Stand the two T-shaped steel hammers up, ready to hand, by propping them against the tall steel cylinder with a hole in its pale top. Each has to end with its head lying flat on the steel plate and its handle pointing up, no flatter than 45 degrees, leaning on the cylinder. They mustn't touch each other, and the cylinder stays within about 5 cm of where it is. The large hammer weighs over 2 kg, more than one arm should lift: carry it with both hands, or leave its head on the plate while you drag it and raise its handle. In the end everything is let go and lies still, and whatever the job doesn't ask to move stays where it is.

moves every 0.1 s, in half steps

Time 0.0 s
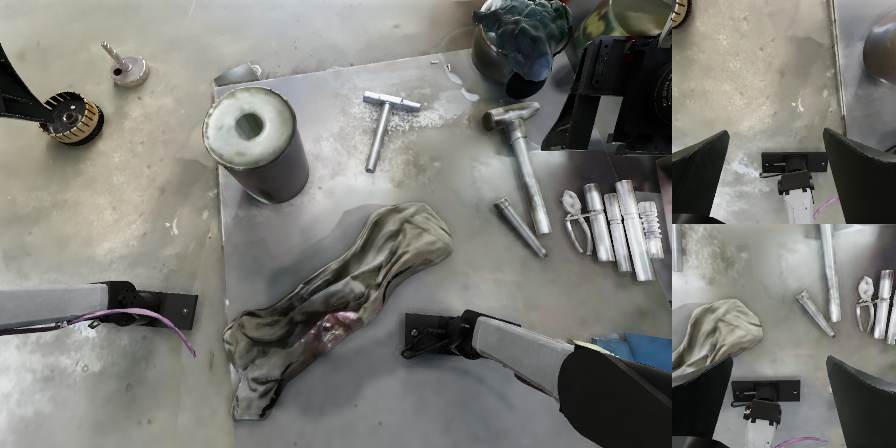C577 R575583295505589545600499492087 L385585312503590544600499494087

R490510513
R478522523502500500500
R449550551508502503500
R426570569511504506500
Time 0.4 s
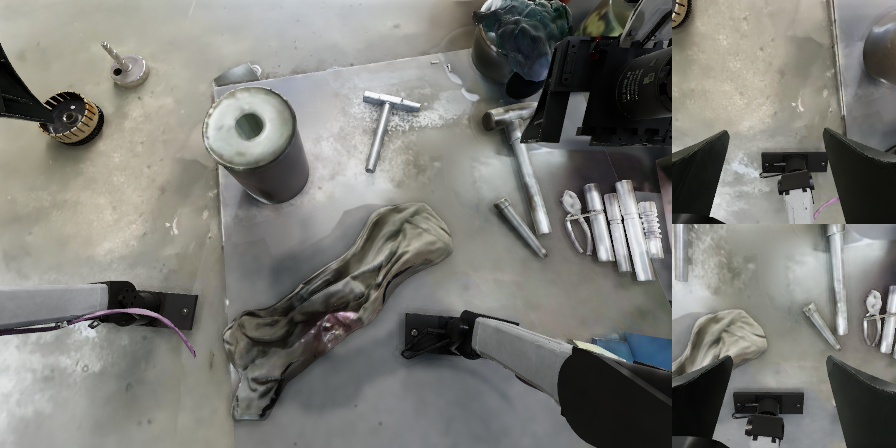C577 R570590303503588547600500495087 L385585312503590544600499494087

R410580569515510508500
R407576564519516509500
R406572554522520514500
R405570550526524516500
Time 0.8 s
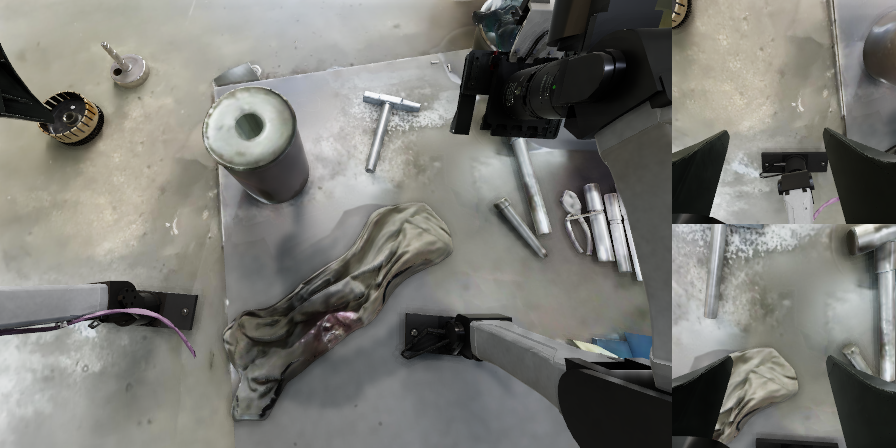C577 R553607317499583556600505494087 L385585312503590544600499494087

R417558535524524516500
R431544525522522516500
R457522515518520513500
R472506508515516510500
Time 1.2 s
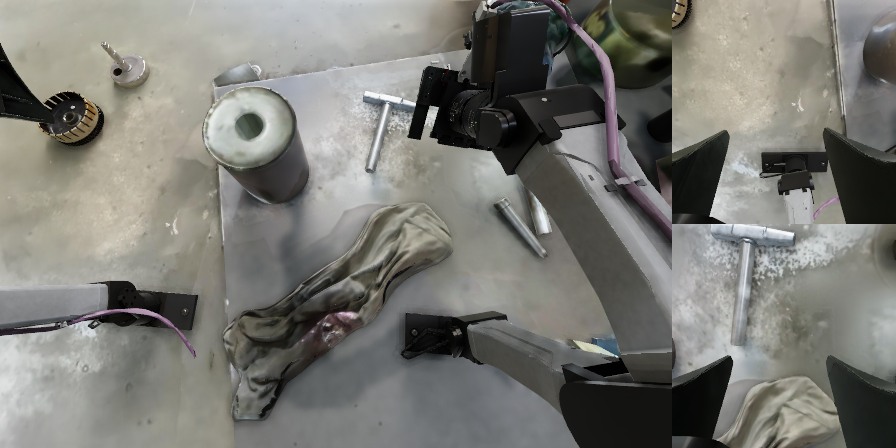C577 R541617322497577563598513489087 L385585312503590544600499494087

R488490502511512506500
R494482501510510504500
R500476502510506502500
R500476502510506502500
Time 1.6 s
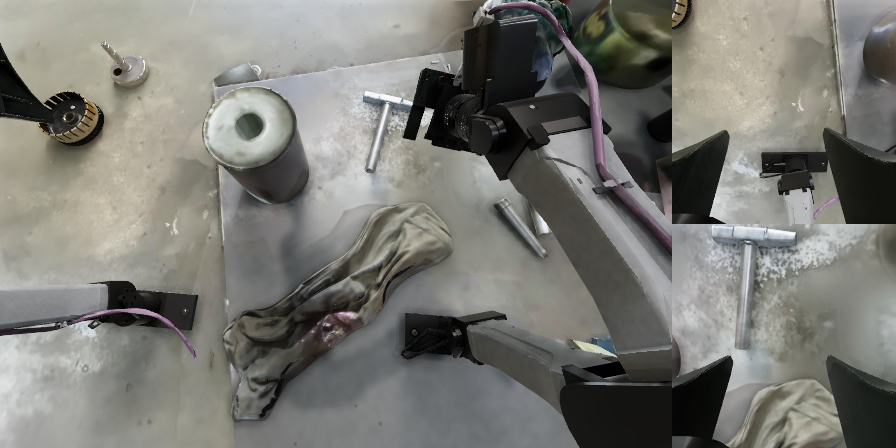C577 R540619322498577564598515486087 L385585312503590544600499494087

R498478500508504501500
R498478500508504501500
R500478500508502501500
R500478500508502501500
R498478500508502501500
R498478500508502499500
R498478500508502499500
R500478500508502501500
R500478500508502501500
R498478500508502501500
R489498520507506497500
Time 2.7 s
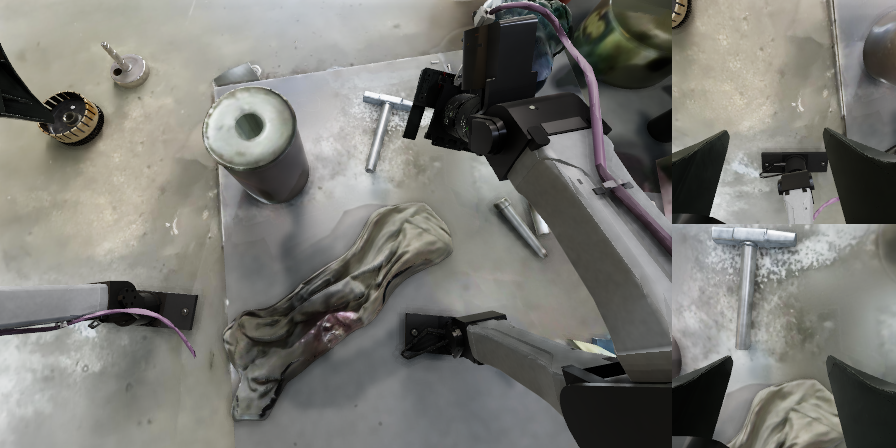C577 R540618322498576565598515485087 L385585312503590544600499494087

R480518539507508495500
R474532547503510494500
R474546550499512492492
R472540558503514492492
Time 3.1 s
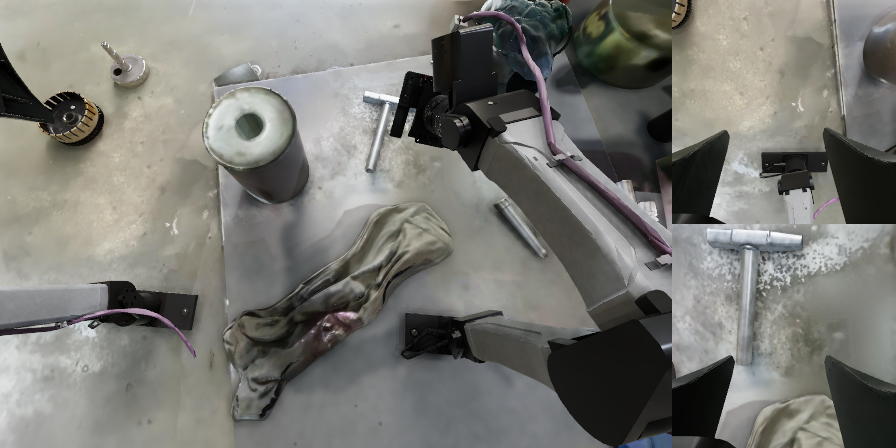C577 R536627328502577563598512483082 L385585312503590544600499494087

R472526560509512493495
R472524562511514494495
R468524564513514494495
R468524560511514494500
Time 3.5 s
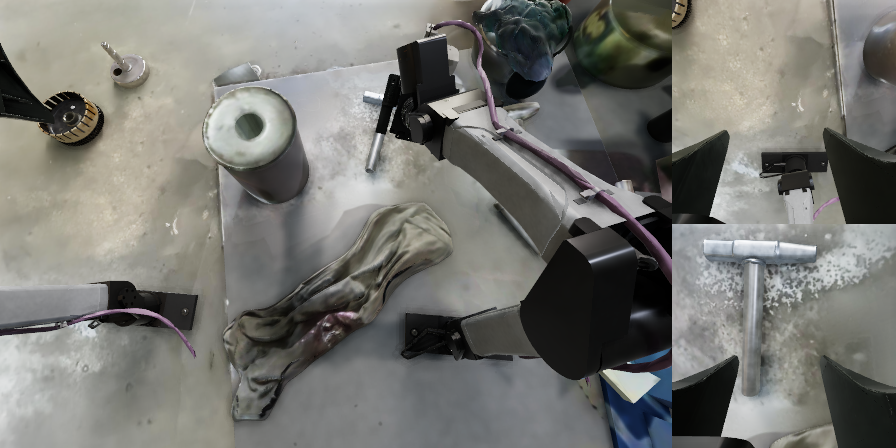C577 R531636335507577564598508479076 L385585312503590544600499494087

R469530556511514494495
R469532558515514494495
R471524552515512496500
R479528541511510496494
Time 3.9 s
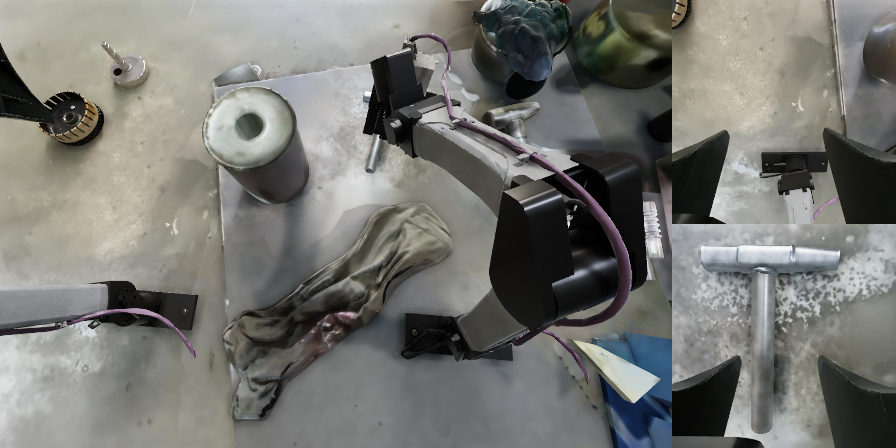C577 R526646341512575565597506476070 L385585312503590544600499494087

R485522540511508498494
R486518538510508500500
R487508530510506500500
R487502528510506500493
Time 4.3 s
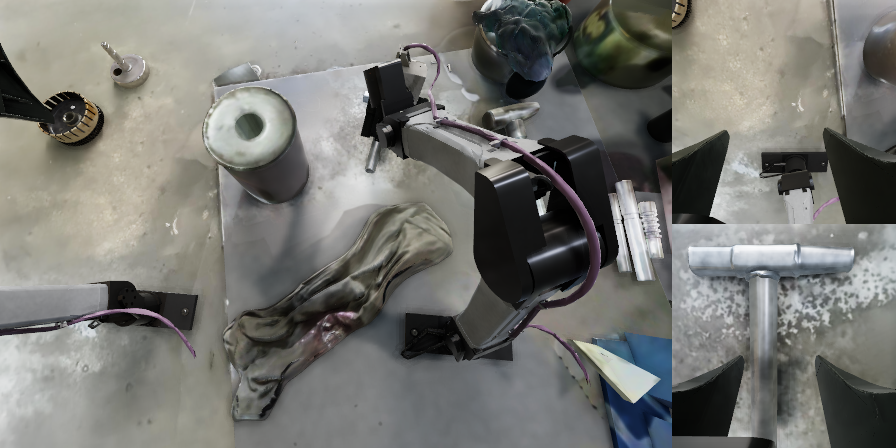C577 R526652344514574566597505474065 L385585312503590544600499494087

R490500527510504500493
R492506525508504499500
R493506521506504499500
R493506519506504499500
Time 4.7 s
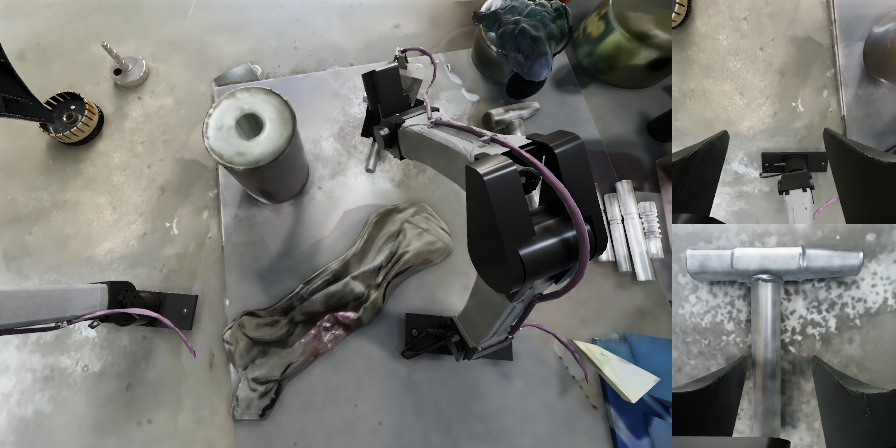C577 R525655345514574566596505474060 L385585312503590544600499494087

R493504521506504501500
R493504519506504501500
R495504517
R496504515
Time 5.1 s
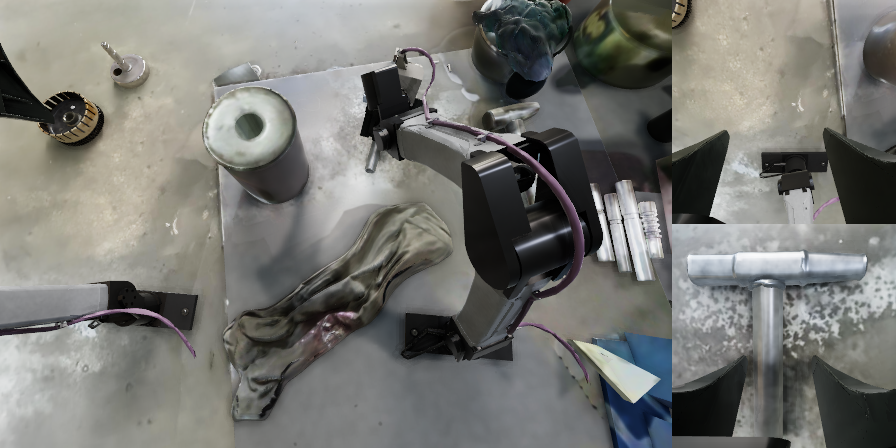C577 R525655346514572568596506474060 L385585312503590544600499494087

R494506513
R494506511
R494504511
R494504511
R494506511
R494504511
R494504511
R494504511
R494504511
R494504511
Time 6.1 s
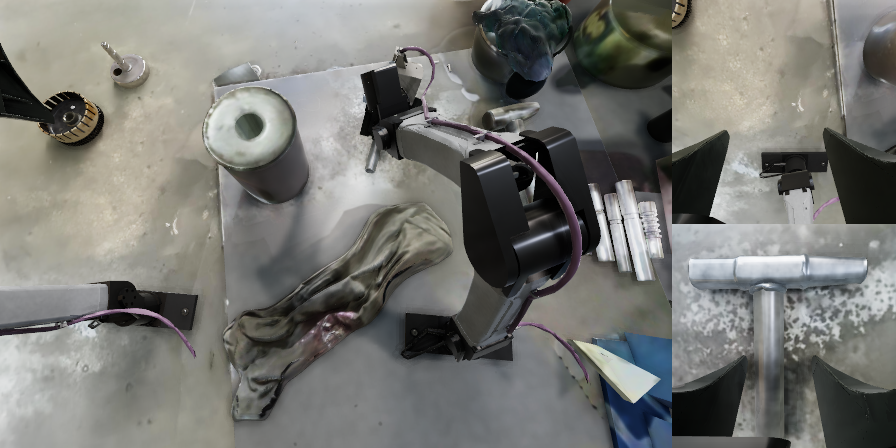C577 R525655347515572568596506473060 L385585312503590544600499494087

R495506507
R495506503
R496506499
R496506499
R496506499
R496506499
R496506497
R496506499
R496506497
R496506497
R496506497
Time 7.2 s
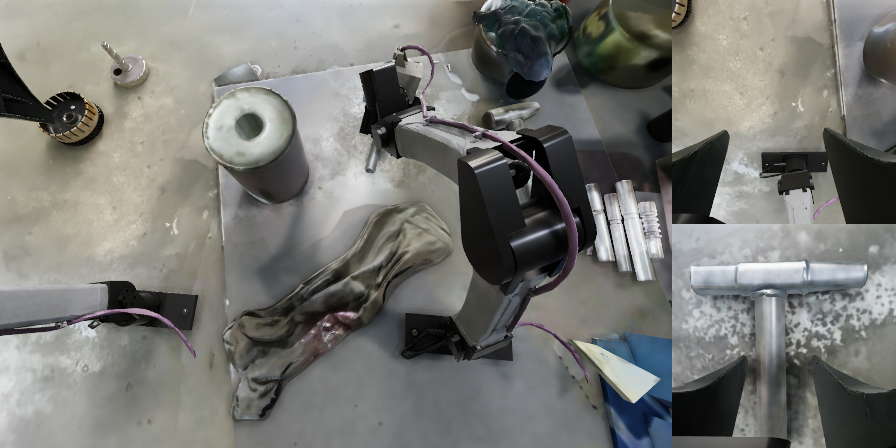C577 R525655348516571569596506472060 L385585312503590544600499494087

R496508497498498500471
R496512497498498500471
R494512497498498502484
R499514496
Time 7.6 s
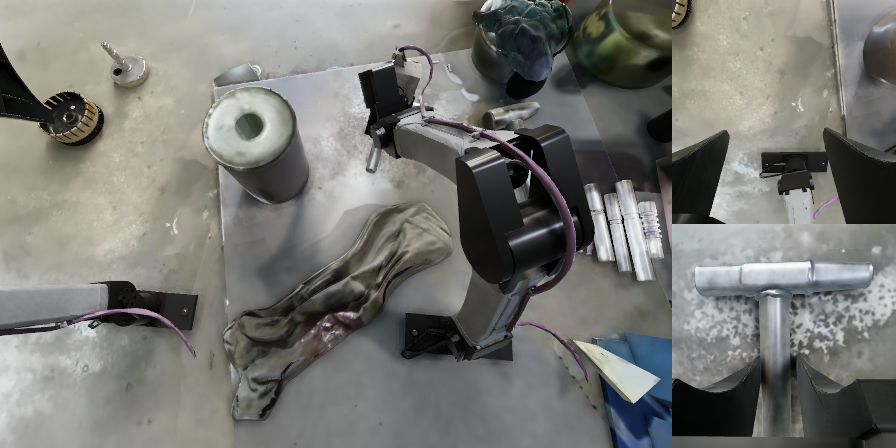C577 R524656349515571569596506472032 L385585312503590544600499494087

R499514496498498500469
R499514494498498500469
R501514492496498499475
R501514492496498499475
R501514492496498499475
R501492504504500501490
R501468516510502502490
R501462520514502502490
R500456524515502504490
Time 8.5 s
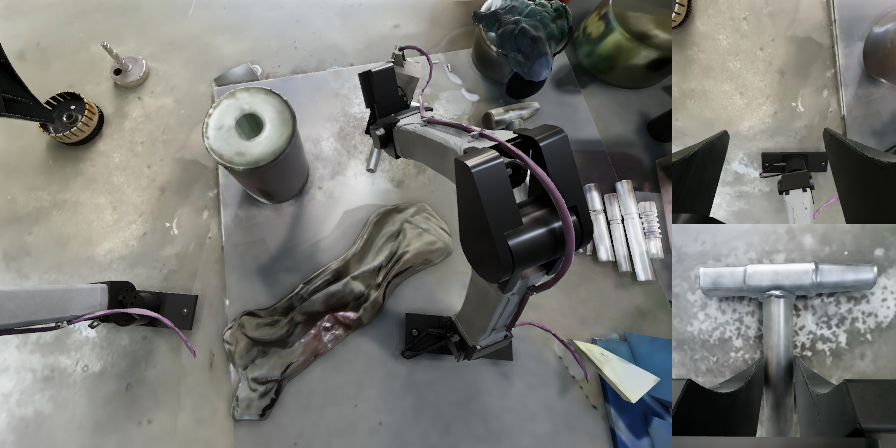C577 R524655349515570570596507472026 L385585312503590544600499494087

R500456524515502504490
R501456520514502502490
R501456520514504502490
R501456520514504502490
R501456520514502502490
R501456520514502502490
R501456520514504502490
R501456520514504502490
R501456520514502502490
R501456520514502502490
R503456521514504502490
R501456520514502502490
R501456520514502502490
R501456520514504502490
R501456520514502502490
R501456520514502502490
R503456521514504502490
R501456520514502502490
R500442528517504505490
R498428536523504506490
R497414544529506507490
R496402552533506507490
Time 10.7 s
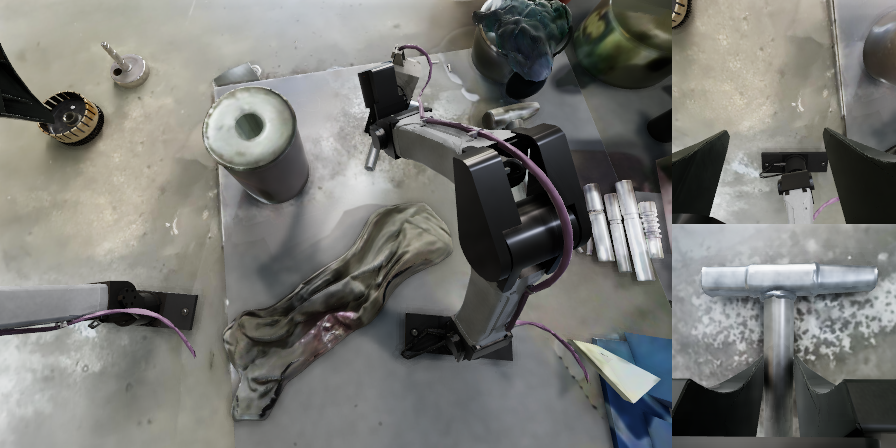C577 R523655350514569571596508473026 L385585312503590544600499494087

R499402546531506507490
R499404542529506507490
R500404540527506506490
R502404541528506504490
R502404541528506504490
R502404541528506504490
R502404541528506504490
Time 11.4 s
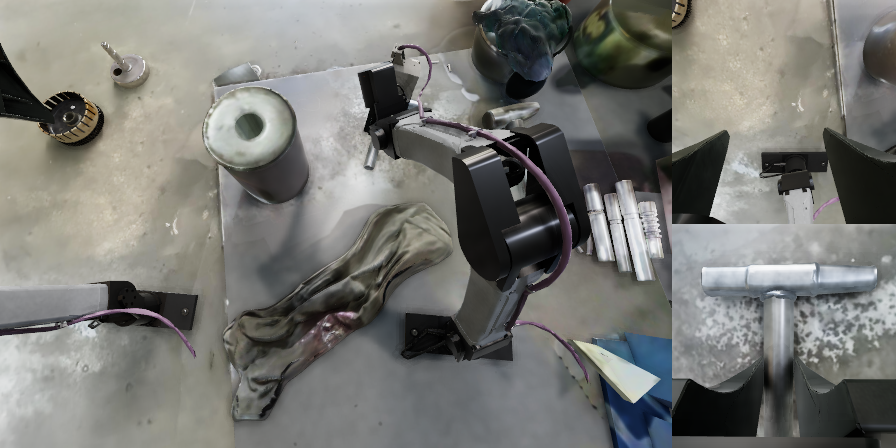C577 R523655351513568572596510473026 L385585312503590544600499494087

R502404541528506504490
R502406539528506504490
R503412535524506504490
R502416529522504503490
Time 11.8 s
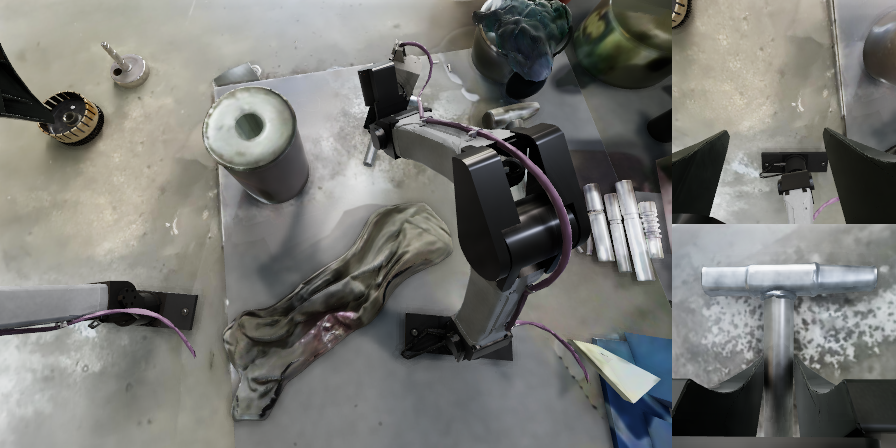C577 R523654353514566574596511472026 L385585312503590544600499494087

R500418526519504505490
R500420524519504505490
R498420526519504505490
R498420524519504505490
R498420526519504505490
R500420524519504505490
R498420524519504505490
R498420526519502505490
R498420524519504505490
R498420524519502505490
R500500500500500500490
hold
hold
R502496502
R502498502
R500500500
R498500500
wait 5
R496464512508500503490
R490430525515500506490
R490432523515500506490
R490432523515500506490
R490434523515500506490
R490434523515500504490
R490434523515500504490
R492434523515500504490
R492434523515500504490
R492434523514500504490
R490434523514500504490
R490434523515500506490
R493436521514500504490
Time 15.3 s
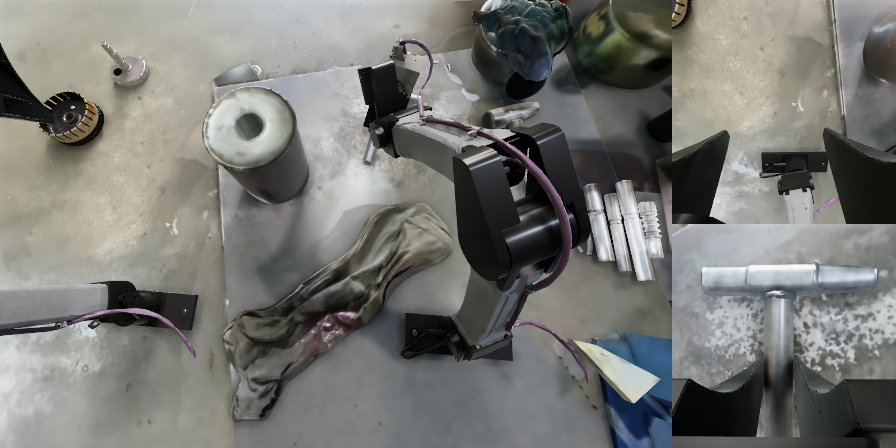C577 R523653353514565574595511472026 L385585312503590544600499494087

R493438519514500504490
R494438515510500504490
R496438510506498503490
R497436506504498503490
R495434507504498503490
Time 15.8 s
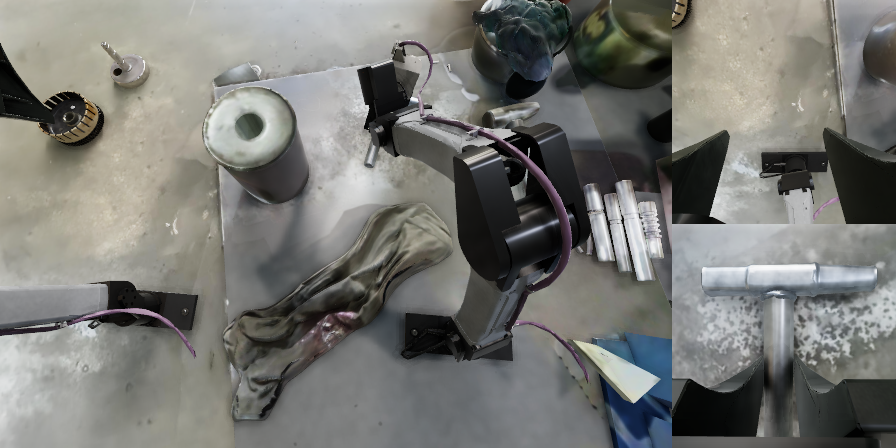C577 R524654351515569571596508472026 L385585312503590544600499494087

R494428509504498503490
R494424511506498503490
R494422509506498503490
R495424505504496503490
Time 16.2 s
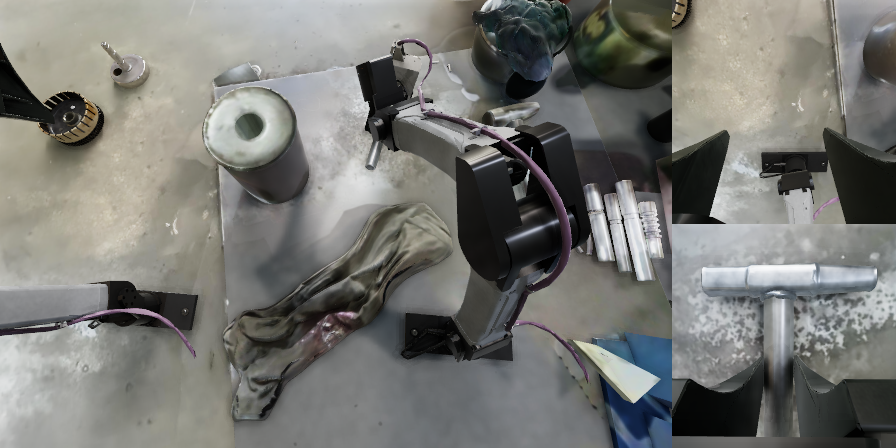C577 R524654349517573567596504471026 L385585312503590544600499494087

R495424505504496503490
R495422505505496505490
R495424507507496505490
R494426511509498506490
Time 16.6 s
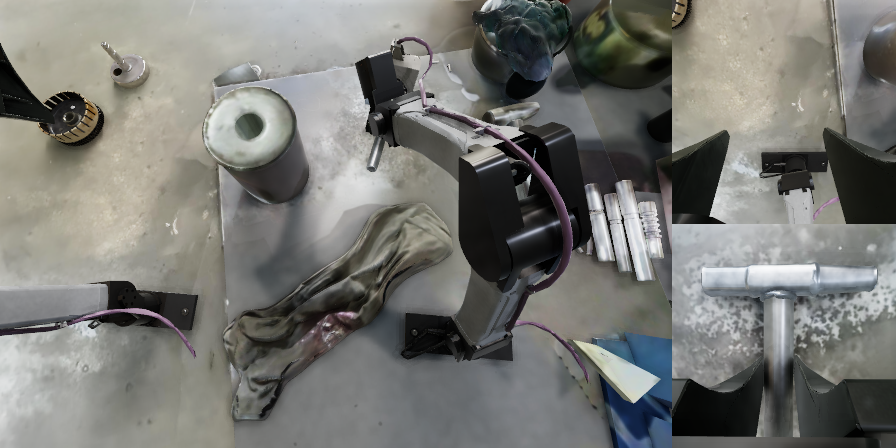C577 R524653348517575563596502472026 L385585312503590544600499494087

R494426513511498506490
R496426515514498504490
R496428515514498504490
R496428515514498504490
R496428515514498504490
R496428515514498504490
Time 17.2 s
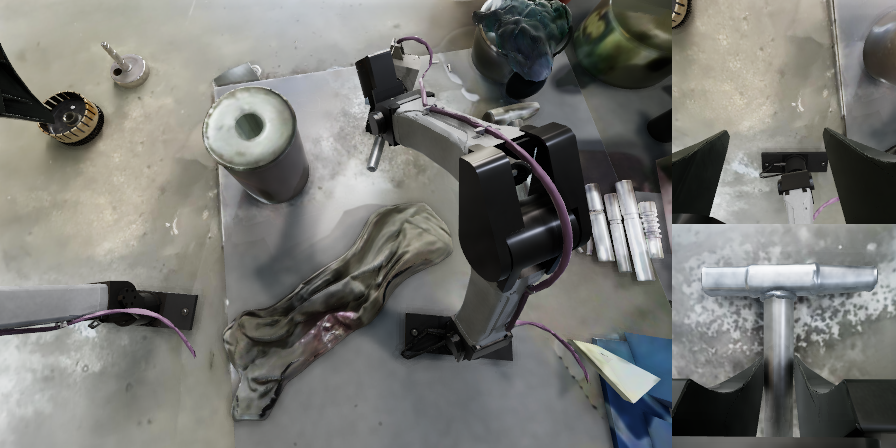C577 R524653347517576563596502472026 L385585312503590544600499494087

R496428515514498504490
R495432517513498506490
R496446515512498504490
R497472508506498503490
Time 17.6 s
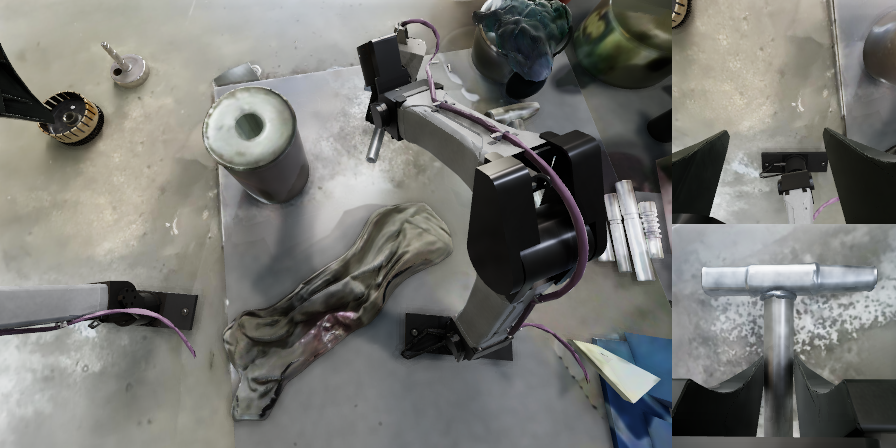C577 R523644350515572568596506473026 L385585312503590544600499494087

hold
R503506496
R501506496
R501506496
R501508496
R501506496
R501506496
R501506496
R501506496
R501506496
R507478479498494500490
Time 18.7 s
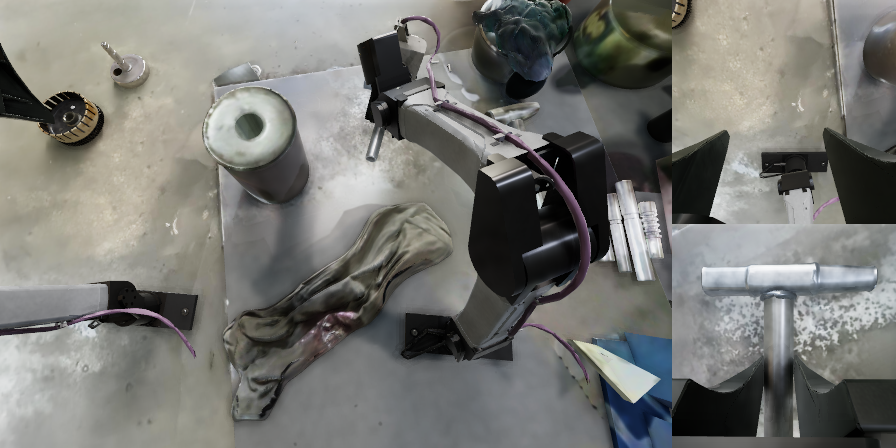C577 R523643350514572568596506474026 L385585312503590544600499494087

R516448464498488500490
R525426445500476500490
R534420437502470500490
R541448423498462498490
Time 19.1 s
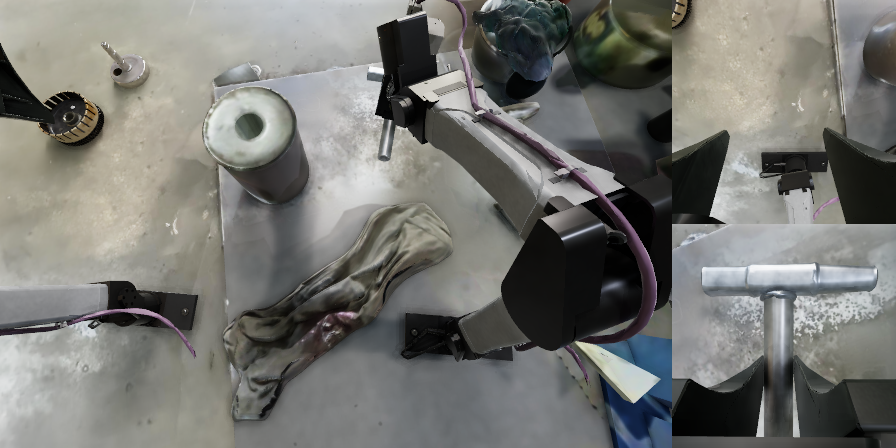C577 R526627343506569572598509484026 L385585312503590544600499494087

R540482415493456495490
R524516427487460494490
R516530426486454496490
R515530421488448500490
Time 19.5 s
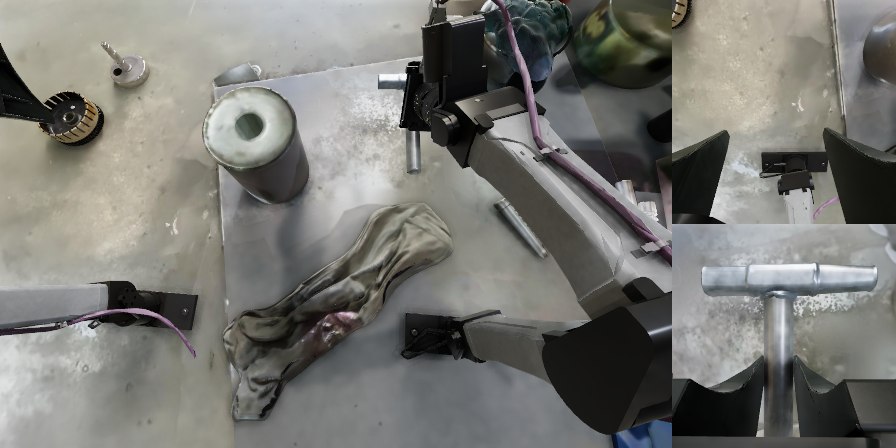C577 R533622333495569572600506501026 L385585312503590544600499494087

R508530436490458500490
R506522438492454501490
R501526431491448503490
R502534413489438504490
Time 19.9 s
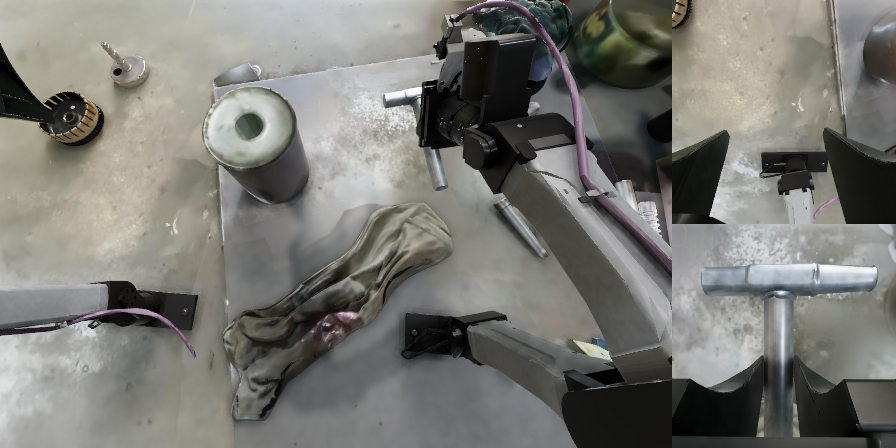C577 R539620324483569570598504519026 L385585312503590544600499494087

R500538411489434504490
R489536415491432505490
R481536418491428507490
R472536419490426511490
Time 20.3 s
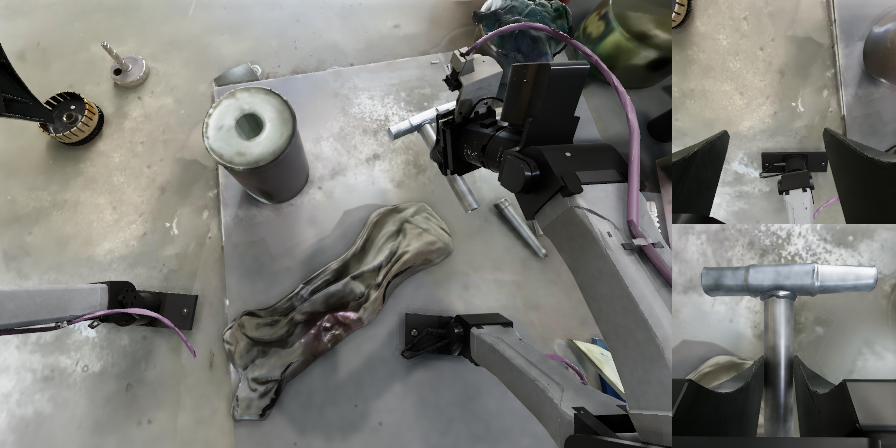C577 R543620312469572562590502543026 L385585312503590544600499494087

R468534422492426513490
R461532427492426513490
R457530428492426515490
R450524431490426515490
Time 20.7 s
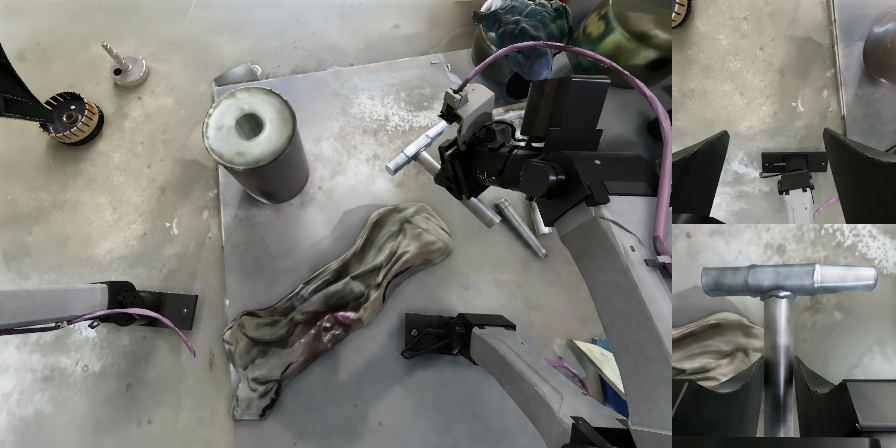C577 R544623301455576547574503567026 L385585312503590544600499494087

R449514441492428515490
R445502453494430513490
R443492467496432514490
R440496472492436511490
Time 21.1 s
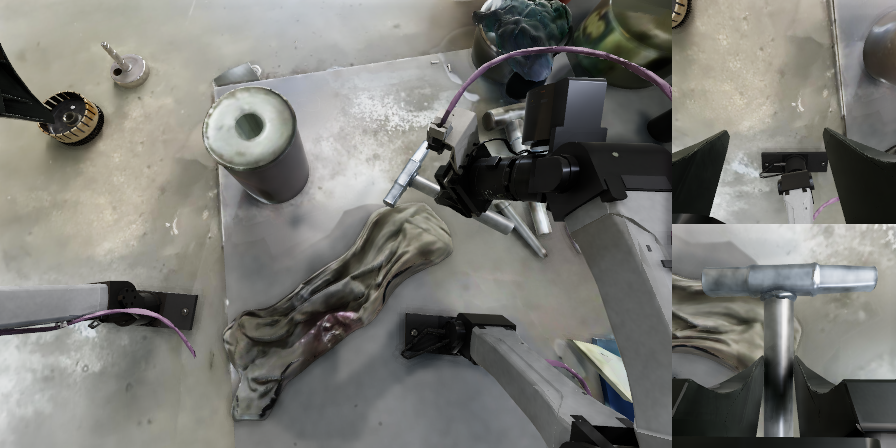C577 R542621292449580530553502585026 L385585312503590544600499494087

R432504469487436508490
R428508468481438505490
R432510469480442501490
R433510473480446497490
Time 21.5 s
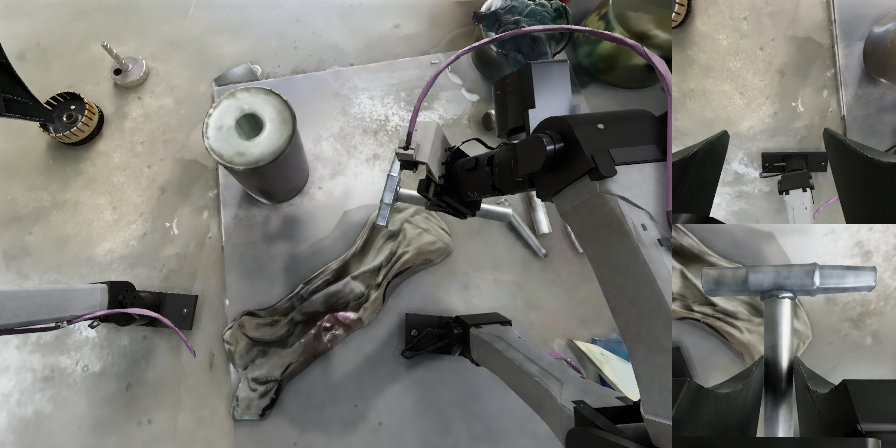C577 R535618288449585513526501597026 L385585312503590544600499494087

R436514472481448493490
R434516471479450491490
R434518471478452488490
R434520471478454486490
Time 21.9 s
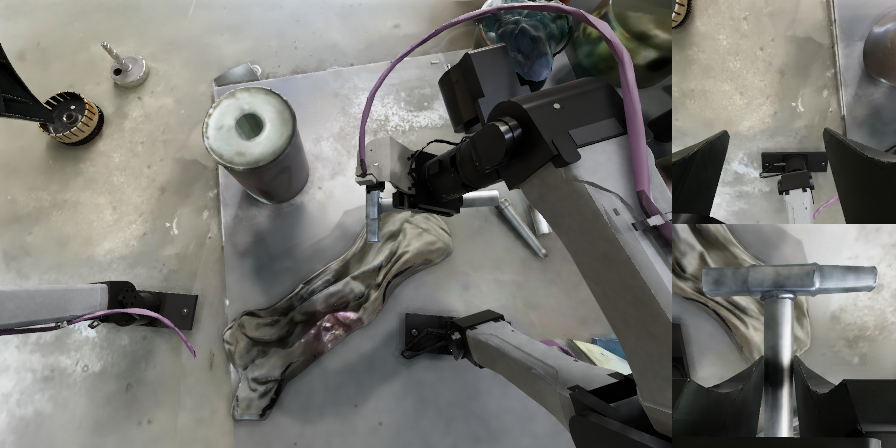C577 R527615286457590501500499600026 L385585312503590544600499494087

R434522471480454485490
R434524471481454481490
R433526473481454479490
R433528475481456477490
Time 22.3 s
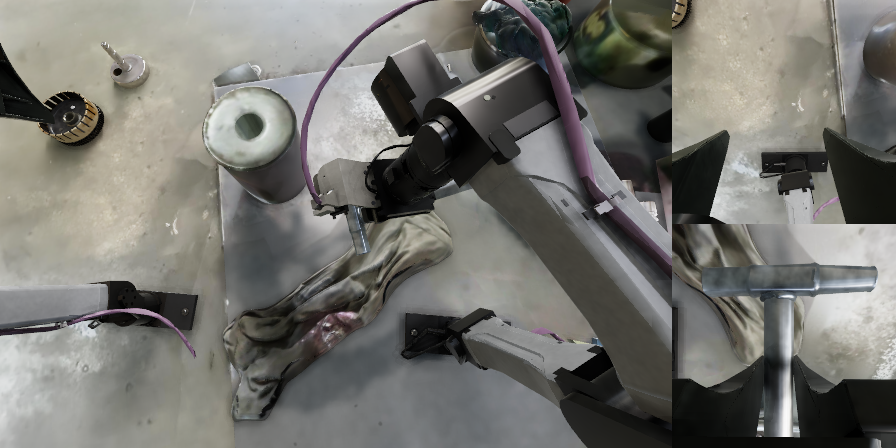C577 R519613284467594495478497597026 L385585312503590544600499494087

R433532477484456475490
R433534477486456473490
R437538478488456472490
R436542480490456472490
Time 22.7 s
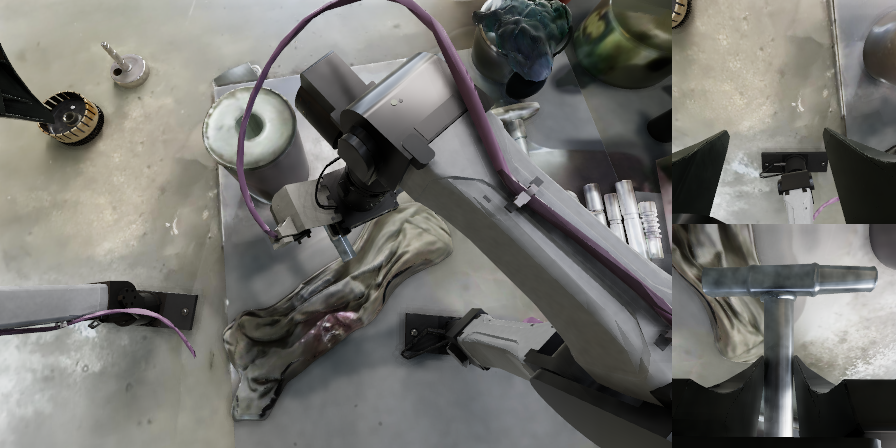C577 R506611283480598493452496588026 L385585312503590544600499494087

R438546482493456470490
R438550482495456469490
R440552482497456467490
R442556485501456468490
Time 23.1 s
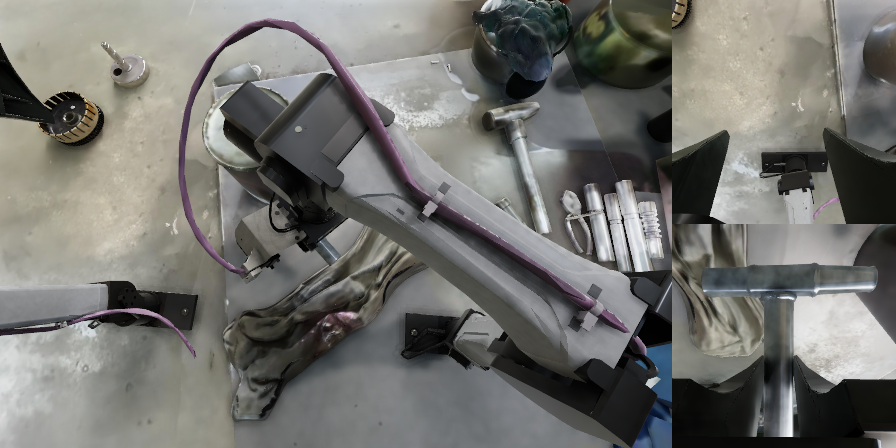C577 R494611282489599497433495574026 L385585312503590544600499494087

R443558489503456466490
R445558491505454466490
R444560495507454467490
R448560496509454467490
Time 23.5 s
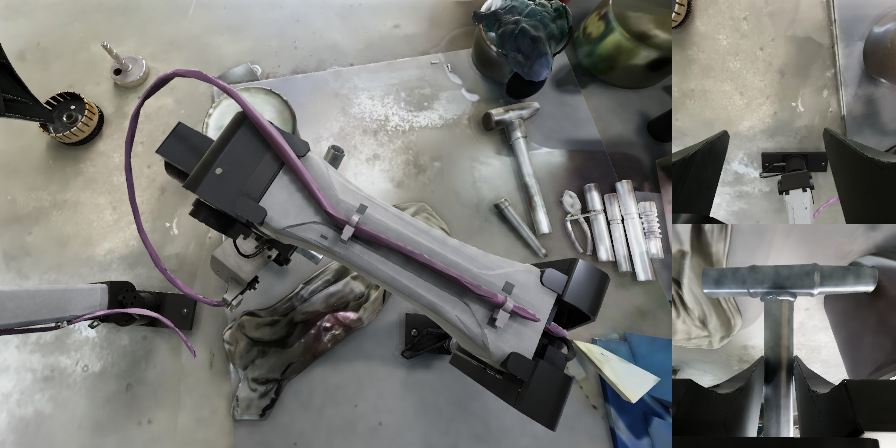C577 R482613282496600505418494556026 L385585312503590544600499494087

R448562496513454468490
R450562498515454468490
R447564502519452469490
R446566506521452471490
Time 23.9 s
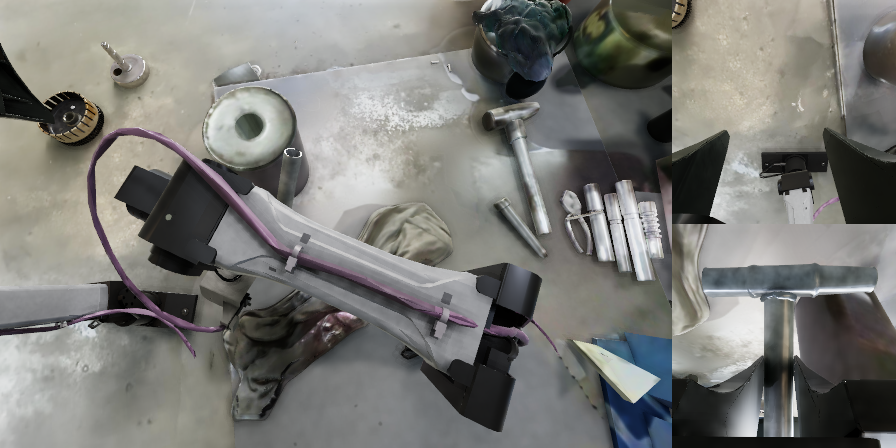C577 R472616281499599516407494535026 L385585312503590544600499494087

R450568506523452471490
R456578507527456472490
R465590506529456470490
R487608504524464465490
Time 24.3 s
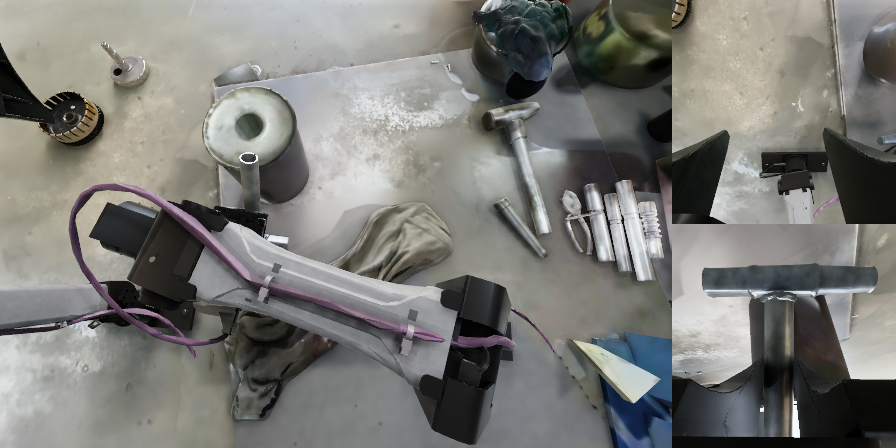C577 R459618281491595530402487512026 L385585312503590544600499494087

R505618505520472461490
R517614511514482464490
R522606514509490467490
R529602511505494468490
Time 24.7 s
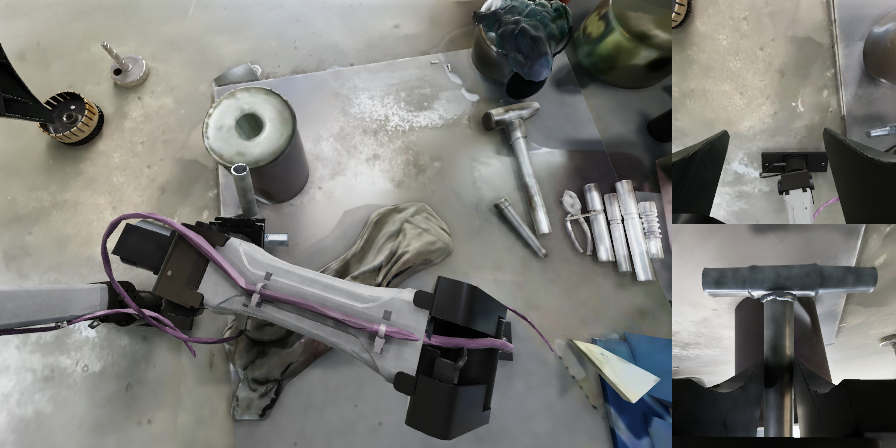C577 R457626282491593535401489503026 L385585312503590544600499494087

R531592509503498468490
R533590509503498470490
R533588509503500470490
R533588509502500472490
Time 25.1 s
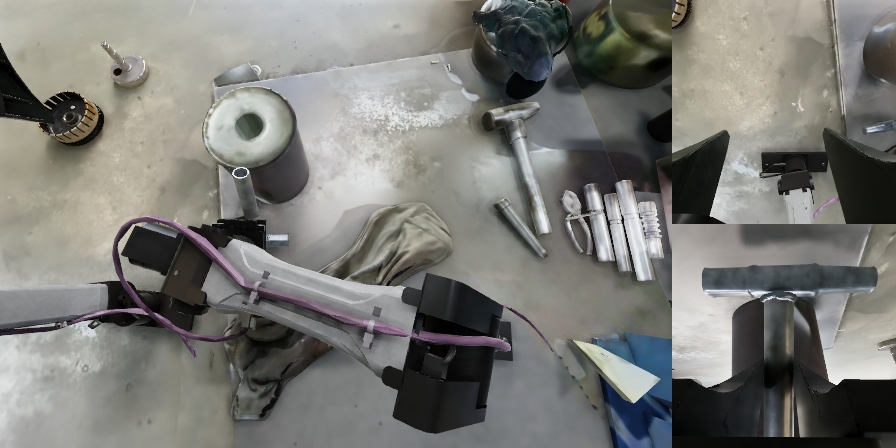C577 R456629282491593536401490502026 L385585312503590544600499494087

R533588509502500472490
R533590509503500470490
R535590508503500470490
R537586508503500470490
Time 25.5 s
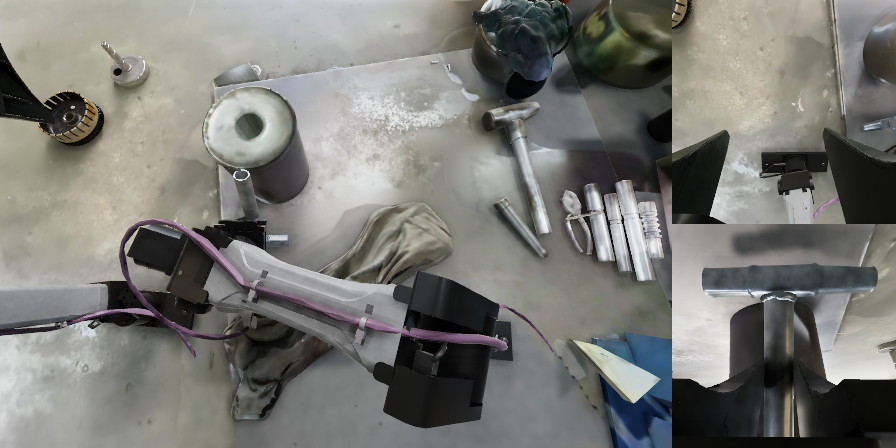C577 R456632283491593536401490501026 L385585312503590544600499494087

R538580506501500470490
R538574506500500472490
R535572508502502472490
R537572508502502472490
R537572508502502472490
R537570508502502472490
R537572508502502472490
R535570508502502472490
R538570506502502472490
R537570508502502472490
R535570508502502472490
R537570508502502472490
R535570508502502472490
R500500500500500500490
hold
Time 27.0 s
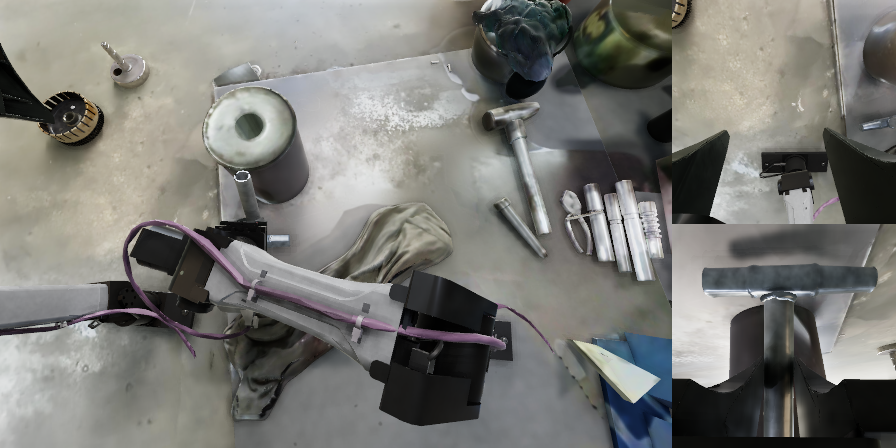C577 R456633282491593535400490501026 L385585312503590544600499494087

hold
R504502503
R505502505
R505502505
R507512505503500494490
R516536503502500488490
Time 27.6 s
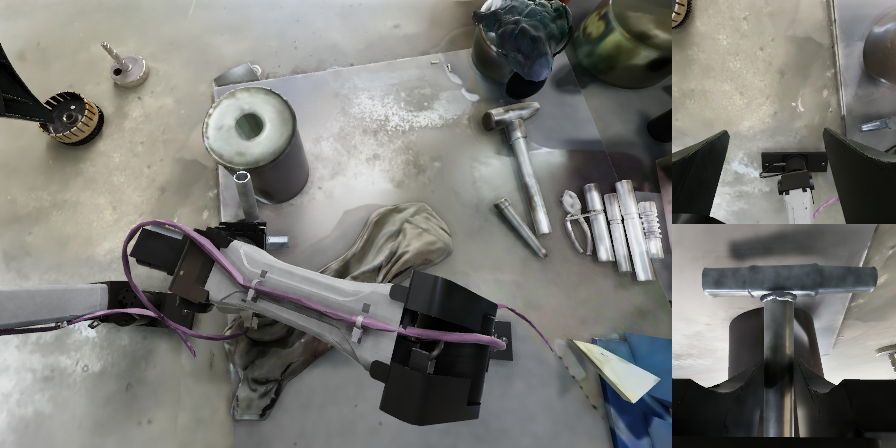C577 R455633282490593535401489500026 L385585312503590544600499494087

R520548503503500484490
R522548501501500484490
R526548502501500482490
R526548500501500482490
R526548500501500482490
R526548500501500482490
R526548500501500482490
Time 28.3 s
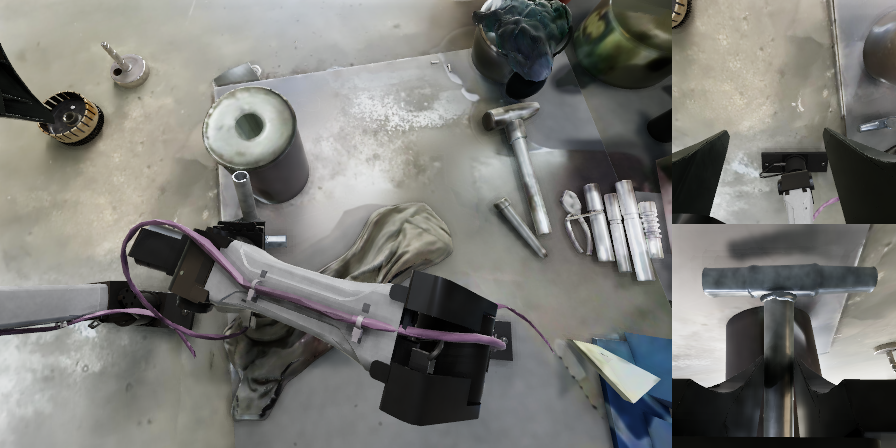C577 R455633282489593535401488500026 L385585312503590544600499494087

R526548500501500482490
R524542502501500482490
R516534503500500486490
R510526502500500490490
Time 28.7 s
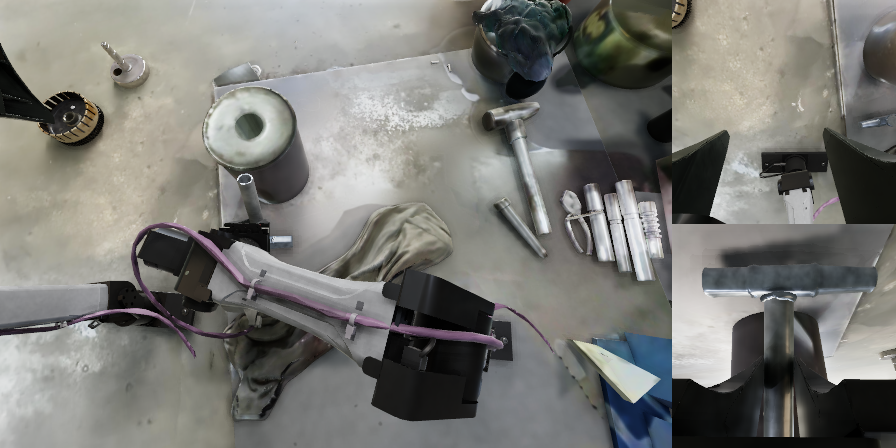C577 R456636282493593536400492500026 L385585312503590544600499494087

R510524500499500492490
R510522500499500492490
R510522500499500492490
R508520501499500492490
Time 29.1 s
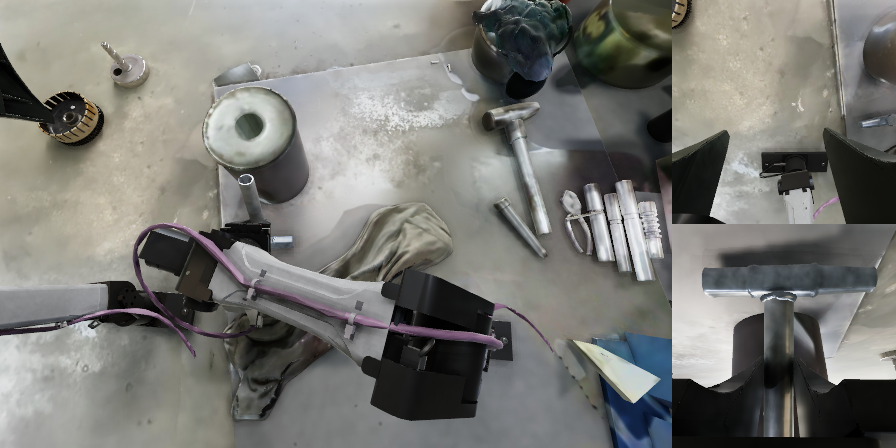C577 R457636282493593536400493500026 L385585312503590544600499494087

R506520499499500492490
R506520499499500494490
R506520501499500494490
R508520501499500492490
R506520499499500492490
R506520499499500494490
R506520501499500494490
R508520501499502494490
R506520499499500494490
R508522503500500490490
R509524508498502488490
R510526512498502486490
R508524515498502486490
R501514520500502490490
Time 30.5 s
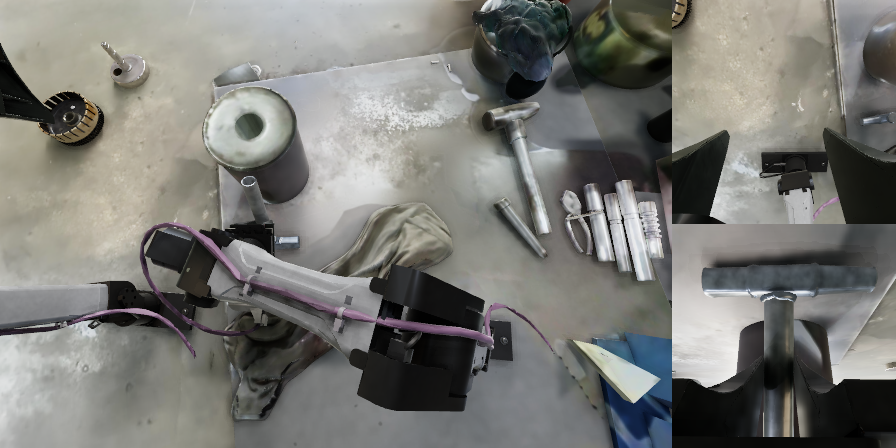C577 R459639283499594535400499500026 L385585312503590544600499494087

R499510522500502490490
R499510516499502492490
R498508512
R499508508
